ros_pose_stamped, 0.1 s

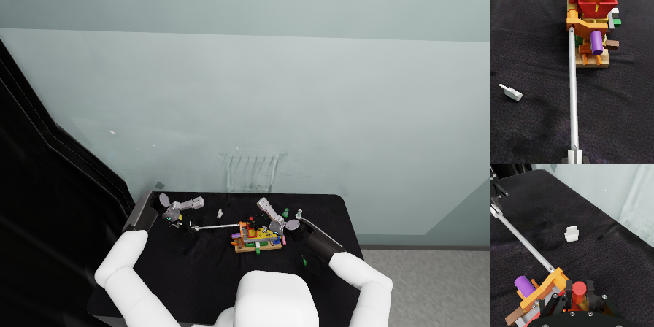R 561 39 156, 49 71 -50, 82 -57 -1, 16. L 516 320 121, 9 -48 -87, -99 -17 0, 18. Camera -79 65 1197, 70 2 -71, 5 -100 3
right_pose: {position: {x: 0.5611, y: 0.0392, z: 0.1558}, orientation: {x: -0.769, y: -0.401, z: -0.440, w: 0.234}}
right_gripper: {position: 0.0161}
left_pose: {position: {x: 0.5164, y: 0.3196, z: 0.1214}, orientation: {x: 0.741, y: -0.622, z: 0.194, w: 0.163}}
left_gripper: {position: 0.0178}

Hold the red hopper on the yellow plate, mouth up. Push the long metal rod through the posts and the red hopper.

right_pose: {position: {x: 0.5611, y: 0.0393, z: 0.1558}, orientation: {x: -0.769, y: -0.401, z: -0.440, w: 0.233}}
right_gripper: {position: 0.0000}
left_pose: {position: {x: 0.5182, y: 0.3121, z: 0.1223}, orientation: {x: 0.739, y: -0.623, z: 0.197, w: 0.163}}
left_gripper: {position: 0.0000}
